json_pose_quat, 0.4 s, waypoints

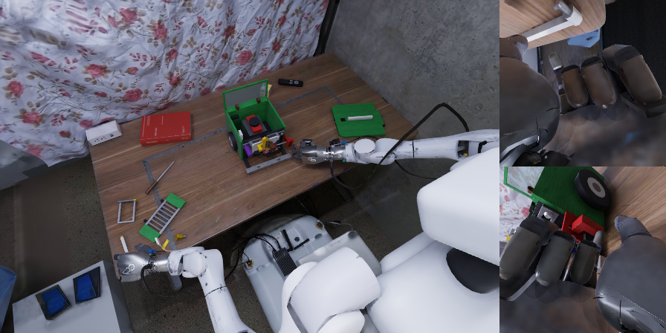R 516 -151 53, 98 -6 -18, -6 -100 -1, 22, tips -61 -145 231, -61 -177 229, -25 -142 141, -5 -144 132, 11 -151 128. L 392 643 46, 46 25 -85, -17 97 19, 31, tips -71 144 216, -72 187 220, -35 149 126, -22 154 116, -3 163 109. Camera 30 341 963, 46 -23 -86, -45 -89 0
{"right": {"position": [0.516, -0.151, 0.053], "rotation": [0.015, 0.767, -0.028, 0.641], "gripper": 0.022, "thumb": [-0.061, -0.145, 0.231], "index": [-0.061, -0.177, 0.229], "middle": [-0.025, -0.142, 0.141], "ring": [-0.005, -0.144, 0.132], "little": [0.011, -0.151, 0.128]}, "left": {"position": [0.392, 0.643, 0.046], "rotation": [0.249, -0.061, 0.960, 0.114], "gripper": 0.031, "thumb": [-0.071, 0.144, 0.216], "index": [-0.072, 0.187, 0.220], "middle": [-0.035, 0.149, 0.126], "ring": [-0.022, 0.154, 0.116], "little": [-0.003, 0.163, 0.109]}}

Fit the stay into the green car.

{"right": {"position": [0.515, -0.151, 0.053], "rotation": [0.015, 0.767, -0.027, 0.641], "gripper": 0.025, "thumb": [-0.061, -0.146, 0.231], "index": [-0.060, -0.176, 0.229]}, "left": {"position": [0.392, 0.658, 0.038], "rotation": [0.241, -0.074, 0.959, 0.133], "gripper": 0.030}}
